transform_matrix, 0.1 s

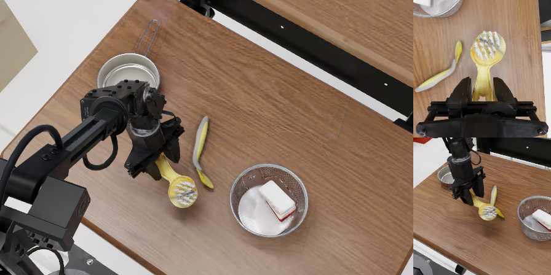R 235 22 75, -6 -22 -97, -98 19 2, 26. Camera 9 -200 866, 34 22 -91, 54 -84 0
matrix: -0.177 -0.982 -0.063 0.235 -0.957 0.186 -0.223 0.022 0.231 0.021 -0.973 0.075; gripper: 0.026

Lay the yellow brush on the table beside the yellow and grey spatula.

matrix: -0.102 -0.994 -0.042 0.222 -0.963 0.109 -0.246 0.037 0.249 0.016 -0.968 0.071; gripper: 0.000
